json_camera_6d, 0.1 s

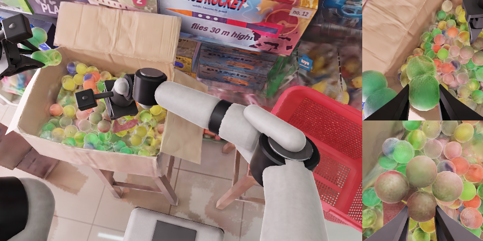R -191 -22 738, -45 42 79, -33 -90 29, 29. L -332 -144 611, 48 -4 88, 33 93 -14, 31. Camera 1558, -1 -40 -91
{"right": {"position": [-0.191, -0.022, 0.738], "rotation": [-0.829, 0.129, -0.544, -0.330, -0.898, 0.290], "gripper": 0.029}, "left": {"position": [-0.332, -0.144, 0.611], "rotation": [0.814, -0.353, -0.461, 0.327, 0.935, -0.139], "gripper": 0.031}}

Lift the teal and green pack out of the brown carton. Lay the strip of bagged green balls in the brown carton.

{"right": {"position": [-0.194, -0.016, 0.751], "rotation": [-0.821, 0.138, -0.554, -0.340, -0.897, 0.282], "gripper": 0.000}, "left": {"position": [-0.332, -0.144, 0.610], "rotation": [0.814, -0.353, -0.461, 0.327, 0.935, -0.139], "gripper": 0.000}}
